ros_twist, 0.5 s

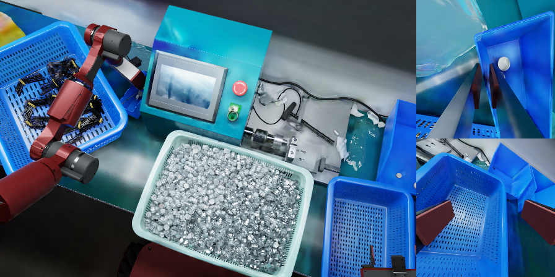R 394 -424 168, 79 -1 -61, 28 -88 37, 92. L 686 405 48, 18 -13 -98, -40 -92 5, 10. Camera 173 -26 1096, 35 12 -93, 33 -94 0

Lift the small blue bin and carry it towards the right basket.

right_twist: {linear: {x: 0.000, y: 0.000, z: 0.000}, angular: {x: 0.00, y: 0.00, z: 0.00}}
right_gripper: {position: 0.092}
left_twist: {linear: {x: 0.004, y: -0.001, z: 0.001}, angular: {x: 0.00, y: -0.01, z: 0.00}}
left_gripper: {position: 0.000}
